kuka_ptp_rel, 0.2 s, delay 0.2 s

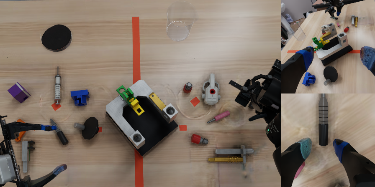R joints 37 32 -40 41 64 -29 -48, 344 -302 22, 19 -13 -97, -58 -82 0, 34. L joints -20 -70 66 79 -9 -22 -63, 223 148 197, 27 -95 -16, -93 -21 -30, 69. Camera 129 -4 816, 30 -1 -95, -4 -100 0

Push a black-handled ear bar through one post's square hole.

R: PTP_REL {A1 0.75, A2 -1.42, A3 -0.02, A4 -3.55, A5 -0.05, A6 1.79, A7 1.31}
R: GRIP(35.1)
L: GRIP(70.0)
